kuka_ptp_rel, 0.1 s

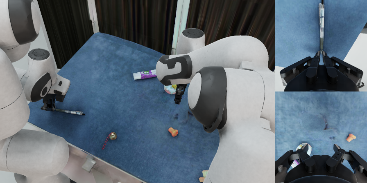R joints 4 30 21 -113 -16 140 70, 560 -3 84, -1 0 -100, -99 -15 1, 85. L joints 19 12 20 -161 27 174 40, 287 475 23, -4 12 -99, -96 -29 0, 9. Camera -125 -158 986, 54 28 -79, 46 -89 0

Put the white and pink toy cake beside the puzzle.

R: PTP_REL {A1 1.09, A2 2.10, A3 -0.33, A4 3.43, A5 -0.18, A6 -0.99, A7 0.87}
R: GRIP(84.7)
L: PTP_REL {A1 1.37, A2 -0.04, A3 -1.12, A4 0.12, A5 1.27, A6 -0.18, A7 -0.98}
L: GRIP(0.0)
